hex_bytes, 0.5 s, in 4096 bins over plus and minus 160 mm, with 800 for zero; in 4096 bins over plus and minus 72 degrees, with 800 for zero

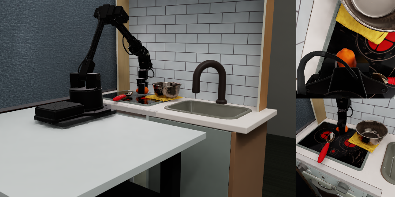R -21 222 1330, 1 100 0, -28 1 -96, 30. Camera 247, 0 19 98, 100 0 0

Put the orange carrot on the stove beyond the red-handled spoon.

7FA7E87F17EF7FC7F7289
